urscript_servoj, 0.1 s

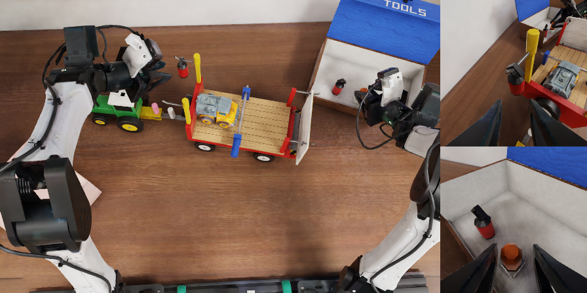R joints -27 120 61 20 -42 -29, 484 -370 62, 82 34 -46, 38 -92 0, 40. L joints 2 111 87 -29 53 51, 476 134 203, 40 -79 -47, -91 -42 -7, 30. Camera 23 28 898, 36 -2 -93, -4 -100 0
servoj([-0.4673, 2.0946, 1.0673, 0.3510, -0.7392, -0.5065]) # right
rq_move(152) # right
servoj([0.0321, 1.9429, 1.5204, -0.4984, 0.9300, 0.8936]) # left
rq_move(177) # left

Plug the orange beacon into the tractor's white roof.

rq_move(167) # right
servoj([0.0321, 1.9453, 1.5256, -0.4981, 0.9275, 0.8916]) # left
rq_move(178) # left
